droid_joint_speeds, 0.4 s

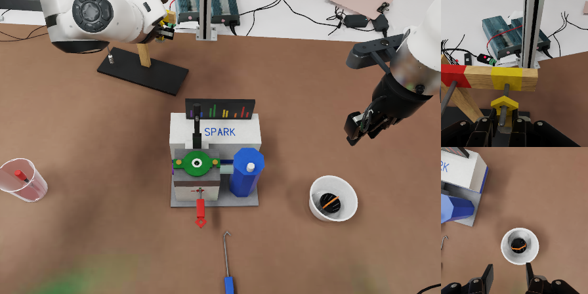R joints 50 -28 -17 -137 -7 110 17, 345 -314 325, 0 0 -100, 37 -93 0, 46. L joints -10 36 -20 -93 71 164 -69, 728 140 228, 71 -19 -68, -26 -97 0, 21. Camera 12 5 848, 49 -5 -87, 1 -100 7

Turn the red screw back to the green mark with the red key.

[0.00, 0.00, 0.00, 0.00, 0.00, 0.00, 0.00, 0.48, 0.01, 0.01, -0.01, 0.01, 0.01, 0.00, 0.01, 0.48]
